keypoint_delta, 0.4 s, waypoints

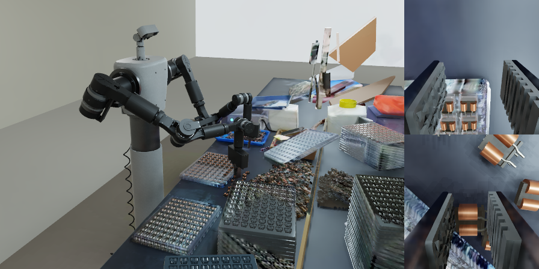R 182 843 1707, 0 100 0, 42 0 -91, 20. L 253 783 1964, -1 100 -1, 89 0 -45, 33. Camera 874, 0 34 94, 100 0 0

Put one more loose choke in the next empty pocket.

R499474498504500496499500506 L500500500496500502504500498
